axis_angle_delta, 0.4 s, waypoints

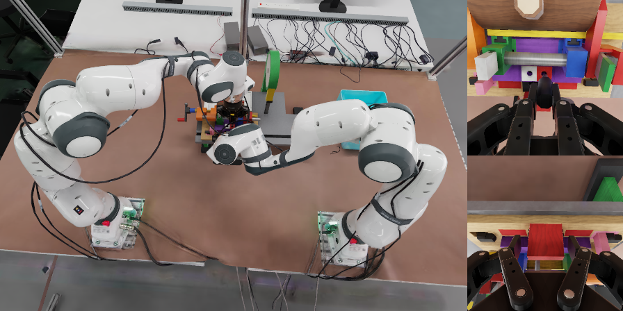R 358 26 171, 63 1 -77, -3 100 -1, 64. L 403 15 234, 1 0 -100, 5 -100 0, 18. Camera -163 -22 1113, 41 2 -91, 7 -100 1

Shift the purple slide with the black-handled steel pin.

right position: -0.5 0.0 -0.1; rotation: 0.52 0.83 0.20 1.0; gripper: 6.4
left position: 0.0 0.0 0.0; gripper: 0.0
